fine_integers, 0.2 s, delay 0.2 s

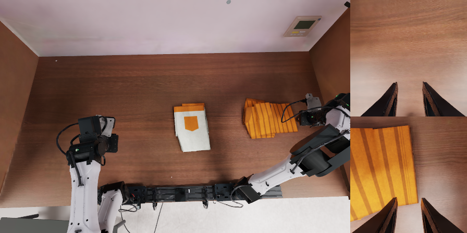R 308 -582 78, 26 -9 -96, -7 -99 7, 31. L 218 287 158, 38 8 -92, -6 -99 -11, 31. Camera 27 30 901, 36 -2 -93, -3 -100 1
30838,-58209,7793,30327,-980,3997,3134,21771,28679,15813,-29890,1229,-5817,3141

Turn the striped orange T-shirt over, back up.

31884,-59058,7276,30436,8,4500,3222,21787,28705,15806,-29878,1202,-5814,3182
